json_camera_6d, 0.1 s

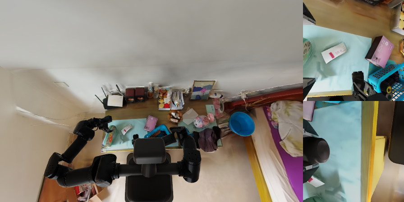R -140 363 1254, -23 3 97, -97 8 -23, 45. L -339 209 1161, 48 25 84, 20 90 -38, 90. Camera 1396, 1 -39 -92
{"right": {"position": [-0.140, 0.363, 1.254], "rotation": [0.085, 0.996, -0.013, -0.970, 0.080, -0.230], "gripper": 0.045}, "left": {"position": [-0.339, 0.209, 1.161], "rotation": [0.857, -0.348, -0.381, 0.197, 0.903, -0.382], "gripper": 0.090}}

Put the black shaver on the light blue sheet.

{"right": {"position": [-0.139, 0.378, 1.278], "rotation": [0.180, 0.984, 0.019, -0.953, 0.179, -0.246], "gripper": 0.035}, "left": {"position": [-0.339, 0.209, 1.162], "rotation": [0.857, -0.347, -0.381, 0.196, 0.903, -0.382], "gripper": 0.090}}
